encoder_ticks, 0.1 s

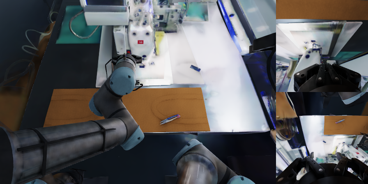R joints 45 -127 111 -95 -70 -42, 372 -366 416, 48 0 -88, 0 100 0, 88. L joints 34 -77 130 -181 -47 -40, 559 37 174, 82 0 -57, 0 100 0, 0. Camera 69 0 753, 46 -1 -89, -1 -100 1
2555,604,3308,969,1250,1575,88,2435,1176,3522,-16,1510,1588,0

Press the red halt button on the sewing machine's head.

2555,604,3308,969,1250,1575,88,2434,1176,3522,-18,1511,1587,0
